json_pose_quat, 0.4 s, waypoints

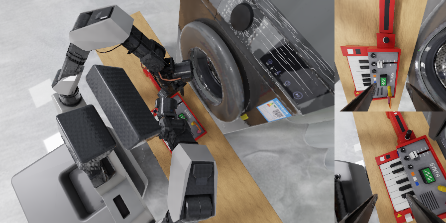R 220 -25 467, 1 12 -99, 94 -34 -4, 50. L 342 50 495, 14 -35 -93, 99 4 14, 49. Camera 186 -105 1167, 13 19 -97, 83 -56 0
{"right": {"position": [0.220, -0.025, 0.467], "rotation": [0.047, -0.819, -0.571, -0.036], "gripper": 0.050}, "left": {"position": [0.342, 0.050, 0.495], "rotation": [0.176, 0.687, 0.701, -0.075], "gripper": 0.049}}

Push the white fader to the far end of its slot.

{"done": true}
